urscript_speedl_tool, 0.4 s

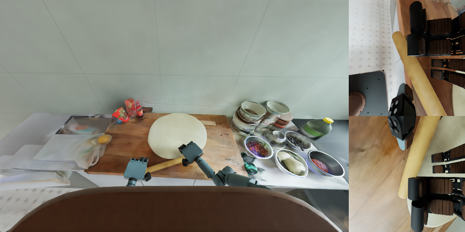R 86 795 387, 14 99 -1, 13 -3 -99, 64, tips -74 -67 113, -88 -141 119, -67 -156 116, -14 -82 62, 5 -92 53. L -195 795 292, -11 99 -5, -30 2 95, 65, tips -75 71 110, -85 145 115, -62 158 113, -12 82 61, 8 91 53. Base. Camera 822, 0 71 71, 100 0 0

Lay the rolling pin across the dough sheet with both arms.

speedl(in_tool([-0.005, -0.004, 0.000, 0.02, 0.00, -0.01]), a=5) # right
rq_move(211) # right
set_thumb([0.004, -0.019, -0.016]) # right
set_index([0.026, 0.054, -0.011]) # right
set_middle([0.037, 0.082, -0.015]) # right
set_ring([0.000, 0.000, 0.000]) # right
set_little([0.000, 0.000, 0.000]) # right
speedl(in_tool([-0.001, 0.000, 0.007, 0.00, 0.00, 0.00]), a=5) # left
rq_move(213) # left
set_thumb([0.005, 0.021, -0.018]) # left
set_index([0.021, -0.048, -0.008]) # left
set_middle([0.033, -0.085, -0.017]) # left
set_ring([0.000, 0.000, 0.000]) # left
set_little([0.000, 0.000, 0.000]) # left
set_base([0.000, 0.000, 0.000])
